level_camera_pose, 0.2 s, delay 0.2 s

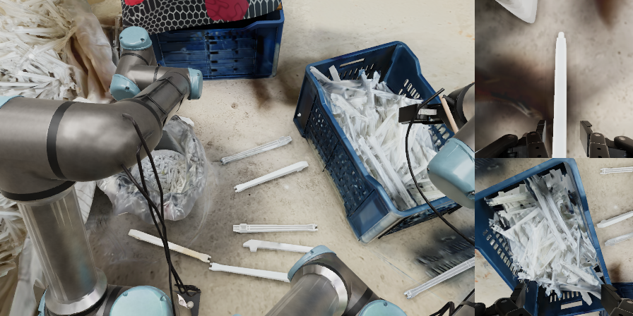R 368 551 380, 5 88 47, -100 2 5, 88. L -262 931 676, 0 100 0, 22 0 98, 44. Camera 963, 0 88 47, 100 0 0
R592638345505588547400502505088 L434733419500600500522500598044

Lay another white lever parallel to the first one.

L434737418500600500523500597004
